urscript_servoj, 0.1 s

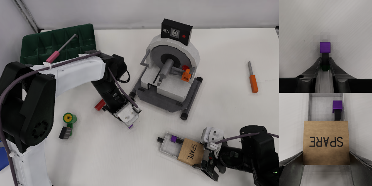R joints 23 59 4 12 -37 -28, 163 -140 22, 31 79 -54, 93 -37 0, 72. L joints -25 120 81 -66 33 114, 277 103 30, -41 -42 -81, -70 71 -1, 11. Camera -3 6 703, 50 7 -86, 4 -100 -5
servoj([0.4059, 1.0288, 0.0697, 0.2169, -0.6515, -0.4932]) # right
rq_move(40) # right
servoj([-0.4356, 2.0871, 1.4071, -1.1473, 0.5803, 1.9982]) # left
rq_move(223) # left

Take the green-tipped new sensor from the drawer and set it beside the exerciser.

rq_move(74) # right
servoj([-0.4414, 2.0873, 1.3936, -1.1291, 0.5757, 1.9895]) # left
rq_move(255) # left
